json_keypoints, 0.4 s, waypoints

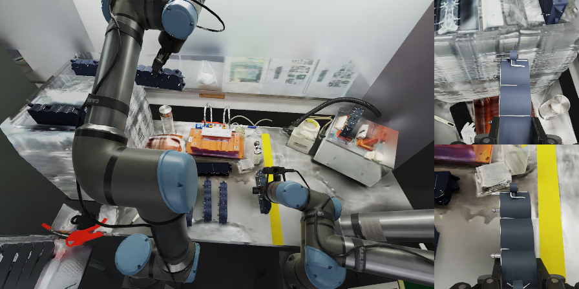R 297 -156 141, 51 3 -86, 6 -100 0, 35. L 534 296 548, 8 54 -84, 99 -13 0, 34. Camera -125 52 947, 63 1 -77, 6 -100 3
{"right": {"points": [236.0, -159.6, 244.6, 294.9, -128.5, 141.1, 298.2, -183.2, 141.1]}, "left": {"points": [524.8, 232.0, 648.6, 560.8, 292.7, 547.8, 507.1, 300.0, 547.6]}}

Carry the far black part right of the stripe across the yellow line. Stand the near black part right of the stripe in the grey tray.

{"right": {"points": [211.5, -66.1, 218.5, 272.0, -56.0, 114.9, 271.9, -76.0, 114.8]}, "left": {"points": [584.4, 377.4, 670.5, 594.4, 442.3, 569.5, 574.4, 442.3, 569.6]}}
